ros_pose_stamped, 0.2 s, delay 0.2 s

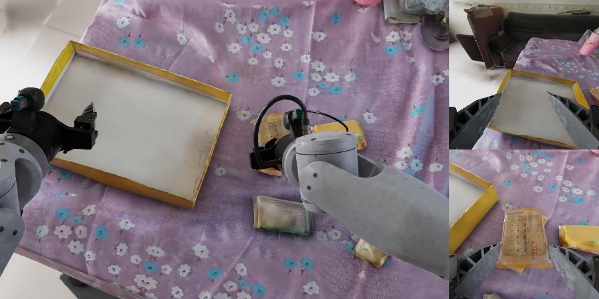R 448 -150 32, 49 8 -87, 14 -99 -1, 69. L 460 193 172, 80 -12 -59, -15 -99 1, 78. Camera 101 -4 859, 39 -5 -92, -3 -100 4
right_pose: {position: {x: 0.4478, y: -0.1495, z: 0.0321}, orientation: {x: -0.964, y: -0.066, z: -0.257, w: 0.022}}
right_gripper: {position: 0.0694}
left_pose: {position: {x: 0.4602, y: 0.1933, z: 0.1725}, orientation: {x: 0.890, y: -0.062, z: 0.449, w: 0.039}}
left_gripper: {position: 0.0783}

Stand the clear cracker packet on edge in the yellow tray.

right_pose: {position: {x: 0.4503, y: -0.1343, z: 0.0797}, orientation: {x: -0.960, y: -0.021, z: -0.255, w: 0.118}}
right_gripper: {position: 0.0663}
left_pose: {position: {x: 0.4618, y: 0.1348, z: 0.1772}, orientation: {x: 0.914, y: -0.020, z: 0.378, w: 0.146}}
left_gripper: {position: 0.0674}
